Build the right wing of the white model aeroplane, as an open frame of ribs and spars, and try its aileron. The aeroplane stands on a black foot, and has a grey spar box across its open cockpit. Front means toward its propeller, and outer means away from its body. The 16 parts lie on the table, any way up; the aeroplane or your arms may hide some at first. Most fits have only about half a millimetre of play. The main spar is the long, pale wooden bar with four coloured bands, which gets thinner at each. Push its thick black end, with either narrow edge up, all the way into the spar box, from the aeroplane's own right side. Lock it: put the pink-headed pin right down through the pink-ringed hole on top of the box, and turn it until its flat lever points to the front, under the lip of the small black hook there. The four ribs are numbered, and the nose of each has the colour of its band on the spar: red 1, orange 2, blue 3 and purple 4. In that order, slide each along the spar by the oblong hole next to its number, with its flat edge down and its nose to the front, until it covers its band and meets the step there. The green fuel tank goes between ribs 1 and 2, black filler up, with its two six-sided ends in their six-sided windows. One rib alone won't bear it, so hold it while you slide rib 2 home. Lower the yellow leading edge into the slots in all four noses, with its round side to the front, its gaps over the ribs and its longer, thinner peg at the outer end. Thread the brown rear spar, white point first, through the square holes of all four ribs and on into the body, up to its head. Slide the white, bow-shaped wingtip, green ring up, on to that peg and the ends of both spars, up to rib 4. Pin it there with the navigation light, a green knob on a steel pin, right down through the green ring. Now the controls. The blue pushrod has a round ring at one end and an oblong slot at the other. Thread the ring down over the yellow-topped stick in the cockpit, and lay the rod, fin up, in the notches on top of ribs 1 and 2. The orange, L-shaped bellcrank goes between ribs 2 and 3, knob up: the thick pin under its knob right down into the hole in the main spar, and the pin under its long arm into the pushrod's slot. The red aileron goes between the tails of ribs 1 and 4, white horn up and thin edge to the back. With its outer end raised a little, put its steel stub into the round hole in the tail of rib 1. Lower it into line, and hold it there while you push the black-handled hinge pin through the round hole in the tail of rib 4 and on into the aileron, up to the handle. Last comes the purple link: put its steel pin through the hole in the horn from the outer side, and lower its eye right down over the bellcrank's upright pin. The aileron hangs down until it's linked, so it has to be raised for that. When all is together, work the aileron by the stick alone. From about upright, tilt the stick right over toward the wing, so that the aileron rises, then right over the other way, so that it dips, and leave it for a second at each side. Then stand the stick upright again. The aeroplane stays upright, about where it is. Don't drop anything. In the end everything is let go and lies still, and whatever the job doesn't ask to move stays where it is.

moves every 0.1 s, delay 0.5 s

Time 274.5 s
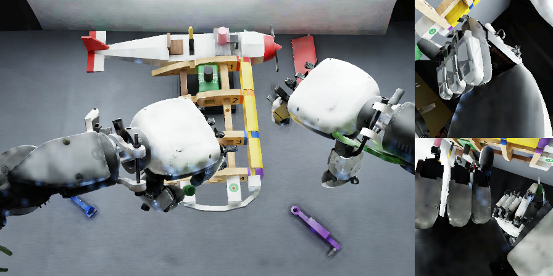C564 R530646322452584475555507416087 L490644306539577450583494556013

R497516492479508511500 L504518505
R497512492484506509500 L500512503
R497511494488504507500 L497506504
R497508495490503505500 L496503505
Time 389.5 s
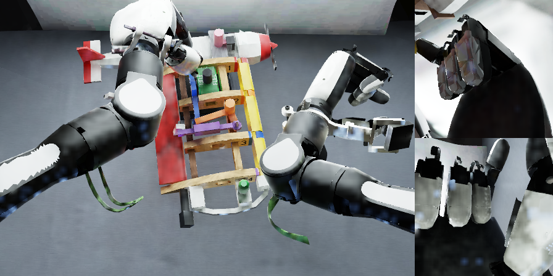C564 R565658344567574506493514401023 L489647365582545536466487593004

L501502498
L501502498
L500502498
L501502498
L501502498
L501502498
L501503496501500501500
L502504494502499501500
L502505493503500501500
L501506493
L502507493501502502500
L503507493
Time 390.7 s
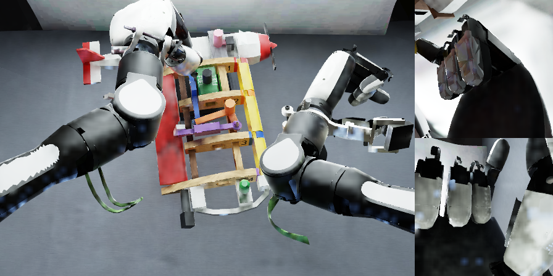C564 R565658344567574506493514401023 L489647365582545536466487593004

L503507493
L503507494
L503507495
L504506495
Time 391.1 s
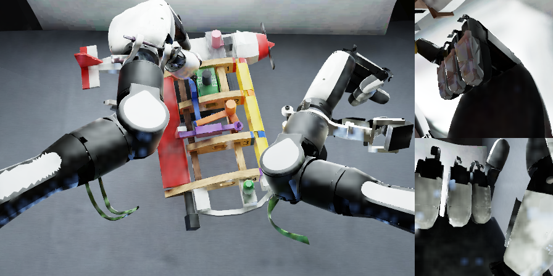C564 R565658344567574506493514401023 L488647364581543540464483592004

L503507495
L504507495
L503507495
L503507495
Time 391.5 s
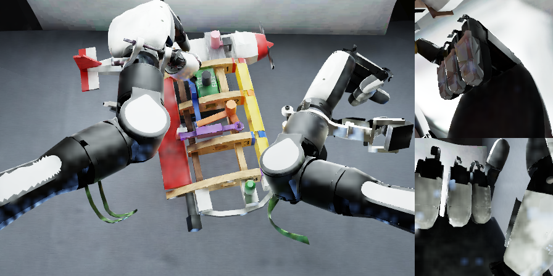C564 R565658344567574506493514401023 L488647363581543540464481591004

L504506495
L503507495
L503507495
L504507495
L503507495
L504507495
L504507494
L503506495
L504507495
L503507495
L503507495
L504506495
L504507495
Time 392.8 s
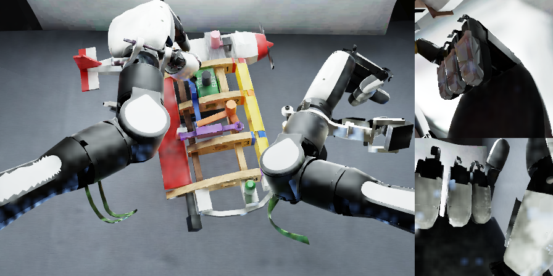C564 R565658344567574506493514401023 L488647363581543540464481591004

L503507495
L503506495
L505505495498501500500
L506503495497500500500
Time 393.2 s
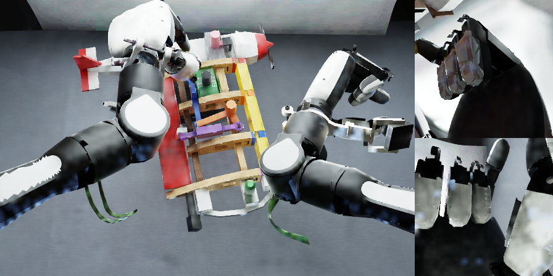C564 R565658344567574506493514401023 L488647363581543540464481591004

L504501499496500500500
L503499503495500499500
L502497507495500499500
L503495509495501498500
L505495510496501498500
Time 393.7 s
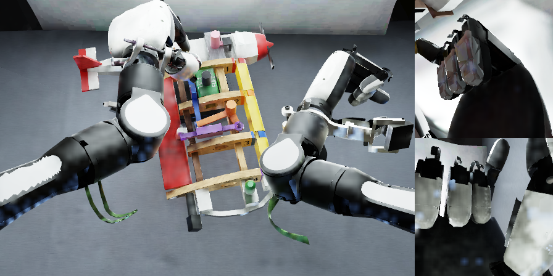C564 R565658344567574506493514401023 L488647363580544541464482591004

L505494511496501499500
L505494512497501499500
L505494513497500498500
L505494513497500499500
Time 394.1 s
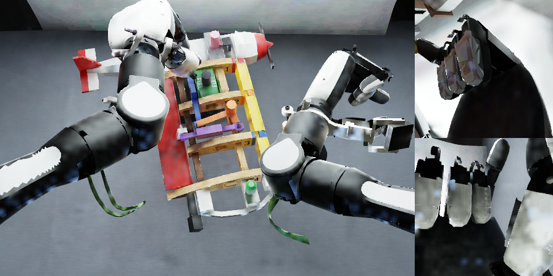C564 R565658344567574506493514401023 L488647364580547538464488592004

L505494514497501499500
L505494514498501499500
L506494514498500499500
L506494515498500499500
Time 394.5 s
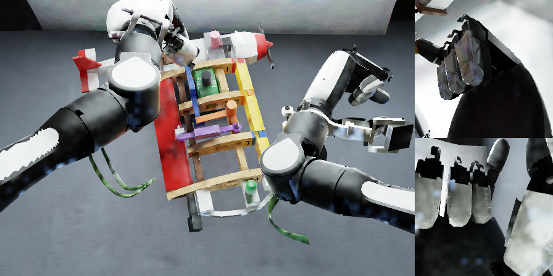C564 R565658344567574506493514401023 L487646367581548534464495593003

L506495515498500499500
L506495515498500499500
L507495515498500499500
L507495514499501500500
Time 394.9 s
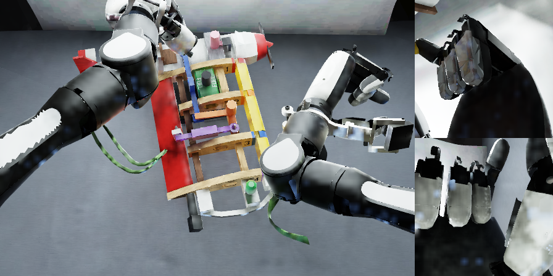C564 R565658344567574506493514401023 L487646371581550530464502593003

L508495513500501500500
L508495511
L507495509501500499500
L505495507
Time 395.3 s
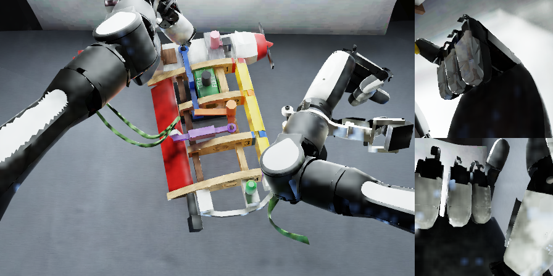C564 R565658344567574506493514401023 L486647375582550527464509593003

L505494505
L504495504
L504495504
L504495503
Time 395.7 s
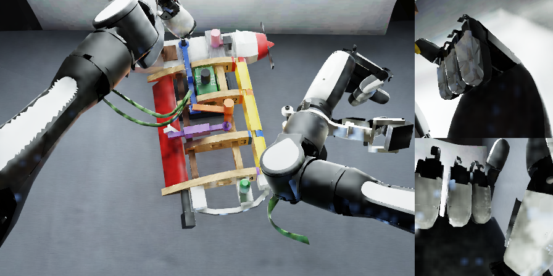C564 R565658344567574506493514401023 L486647378582552524465511593003

L504495503
L504495503
L503495504
L503495504
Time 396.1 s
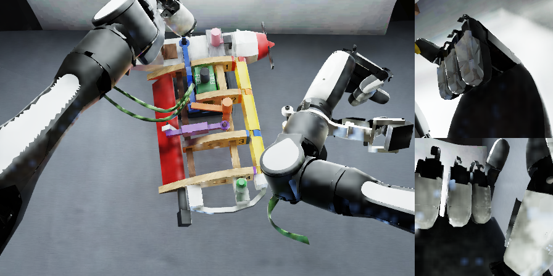C564 R565658344567574506493514401023 L487647379582551524465512593003

L504495503
L504495503
L504495503
L503495504
L503494504
L504494503
L504495503
L504495504
L503495504
L504495503
L504494503
L504495503
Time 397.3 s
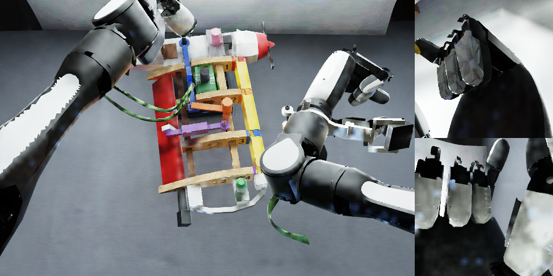C564 R565658344567574506493514401023 L487647379582551524465512593003

L503495504
L503494504
L502496503500500501500
L501497504498500500500
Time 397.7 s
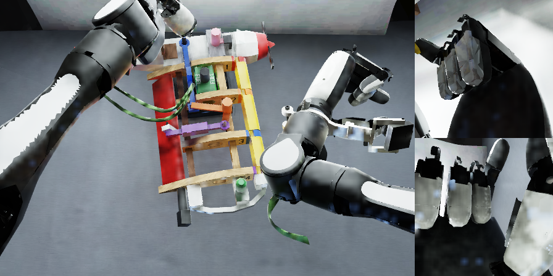C564 R565658344567574506493514401023 L487647379582551524465512593003

L502496500500500500500
L503496496504499501500
L499495494505499503500
L499494492505500503500
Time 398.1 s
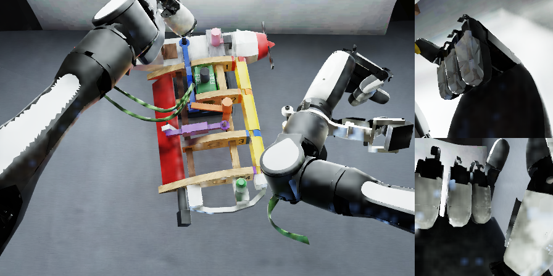C564 R565658344567574506493514401023 L487647379583551524465512593003

L499495491505500502500
L499495491505500502500
L498496493504500502500
L498497494504500502500
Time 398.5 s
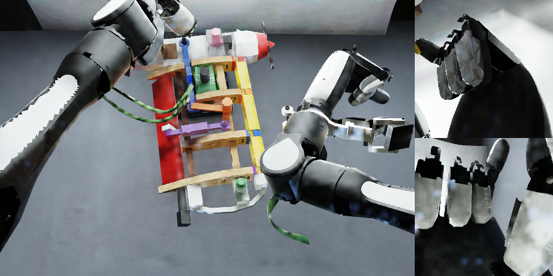C564 R565658344567574506493514401023 L487647378583550525465512593003

L498497496503499502500
L498497497503499502500
L498497500
L498497501
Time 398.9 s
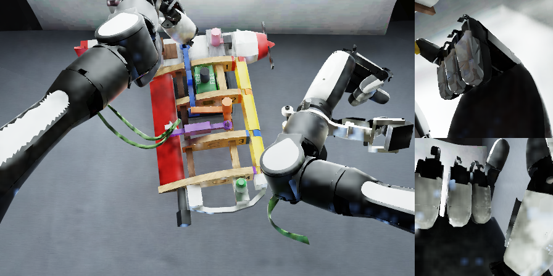C564 R565658344567574506493514401023 L487646374583550527465507594002

L498497502
L498497503
L498497503
L498497503
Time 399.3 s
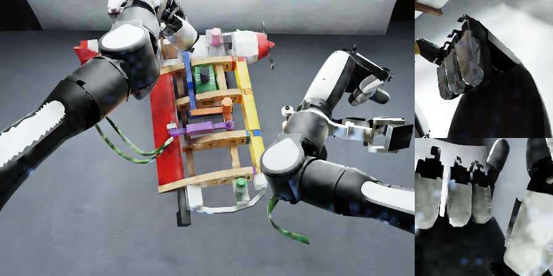C564 R565658344567574506493514401023 L488646372582549528466504594002

L498497503
L498497502
L498498502
L498498502
L498498502
L499498501
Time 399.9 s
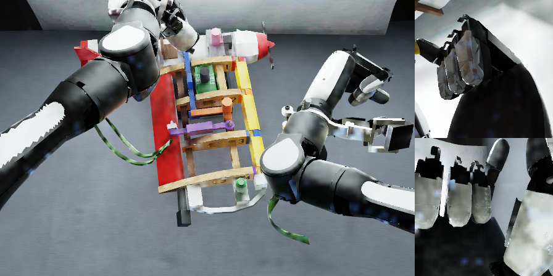C564 R565658344567574506493514401023 L488646372582550528466503594002

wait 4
L500498501500500499519
L500497502500500499519
L500498502500500500513
L502498501500500499509
L502498501500500499506
L503497501500501499505
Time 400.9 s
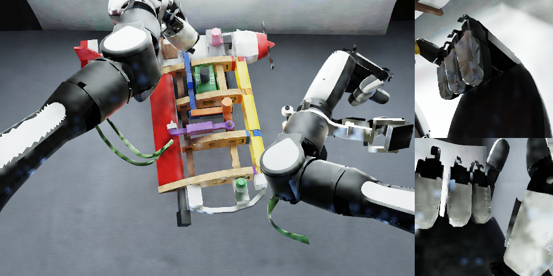C564 R565658344567574506493514401023 L488646372582550529465503594002

L503497501501501499505
L502498500
L502499500
hold
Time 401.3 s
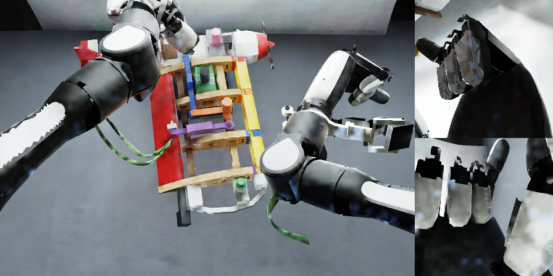C564 R565658344567574506493514401023 L487647372581551529465503593012

hold
hold
hold
R506502503499496502500 L494495500
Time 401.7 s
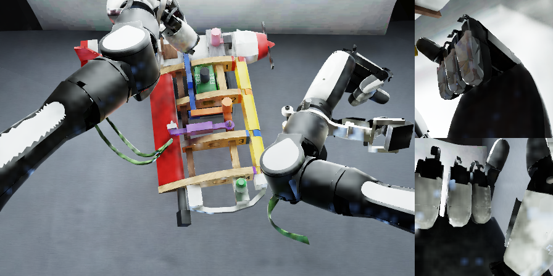C564 R565658344567574506493514401023 L487647372581550529464503593013

R511504506499493504500 L489490501
R515503505498493504500 L484486503
R517501503498495503500 L482486504
R512499502499498502500 L484489504
R507498501 L487491503500500499500
R502499500 L492495501
L495497501
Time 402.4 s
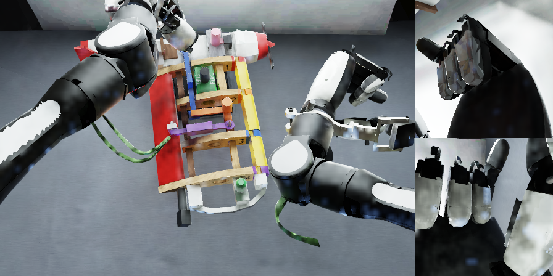C564 R566659345563577509499513401023 L486644372582550528466503594013

L497499501
L498499501
hold
hold
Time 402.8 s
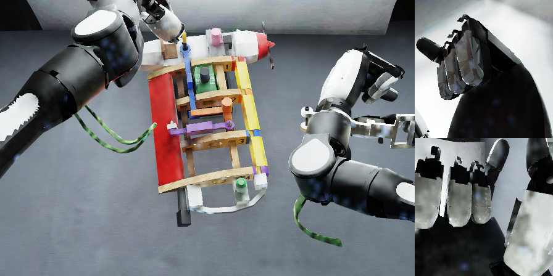C564 R570659346562578510501512401023 L481641373582550528466503594013

hold
hold
hold
hold
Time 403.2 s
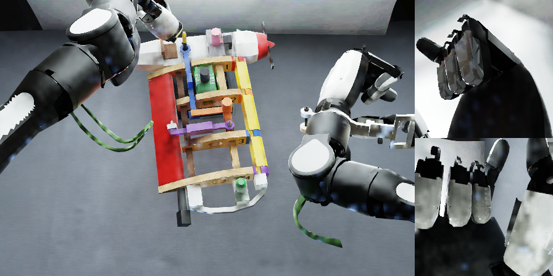C564 R569659345562578510501512401023 L481641373582550528466503594013

hold
hold
hold
hold
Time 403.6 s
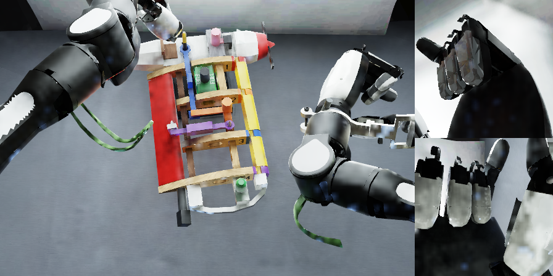C564 R570659345562578510501512401023 L481640373582550528466503594013

hold
hold
hold
hold
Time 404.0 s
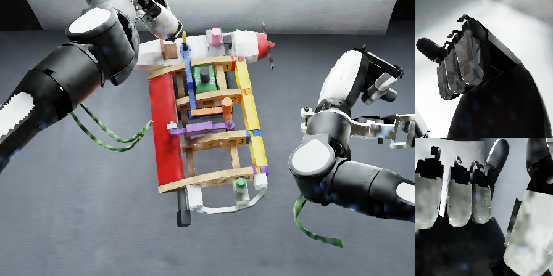C564 R570659345562578510501512401023 L481640373582550528466503594013

done
